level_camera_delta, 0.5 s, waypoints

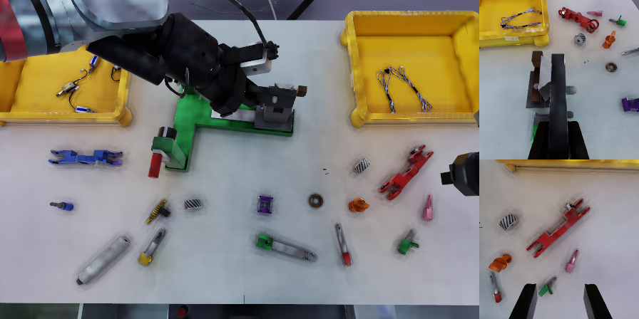R 389 447 101, 2 99 12, 100 -3 3, 45. L 27 449 262, 71 70 -8, -12 0 -99, 14. Camera 602, 0 96 29, 100 0 0

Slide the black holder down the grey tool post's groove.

L500506500500500500486
